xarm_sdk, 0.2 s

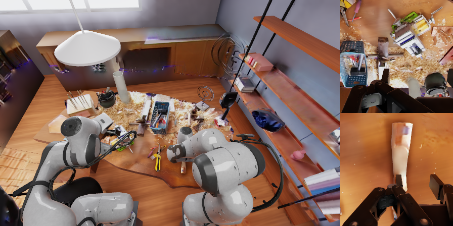R 349 -143 69, -6 -1 -100, 5 100 -1, 49. L 343 290 397, 47 0 -88, -1 100 0, 89. Camera -96 -28 1114, 64 -2 -76, 1 -100 3
right.set_servo_cartesian([348.5, -142.6, 68.8, -179.2, -3.5, 177.2])
right.set_gripper_position(473)
left.set_servo_cartesian([343.0, 290.1, 397.1, -180.0, 27.8, -179.6])
left.set_gripper_position(850)

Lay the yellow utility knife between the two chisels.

right.set_servo_cartesian([337.7, -58.7, 82.9, -181.4, 2.0, 179.4])
right.set_gripper_position(545)
